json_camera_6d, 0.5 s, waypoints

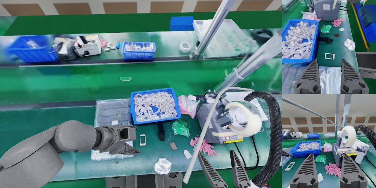R 285 225 440, -2 -68 74, 100 1 3, 119. L -24 219 553, 48 34 81, 15 88 -46, 99. Camera 651, 1 -46 -89
{"right": {"position": [0.285, 0.225, 0.440], "rotation": [0.025, -0.737, -0.676, 1.000, 0.006, 0.030], "gripper": 0.119}, "left": {"position": [-0.024, 0.219, 0.553], "rotation": [0.863, -0.339, -0.375, 0.146, 0.878, -0.456], "gripper": 0.099}}

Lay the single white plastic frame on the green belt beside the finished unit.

{"right": {"position": [0.285, 0.225, 0.440], "rotation": [0.025, -0.737, -0.676, 1.000, 0.006, 0.030], "gripper": 0.119}, "left": {"position": [-0.015, 0.220, 0.562], "rotation": [0.870, -0.301, -0.390, 0.101, 0.884, -0.456], "gripper": 0.094}}
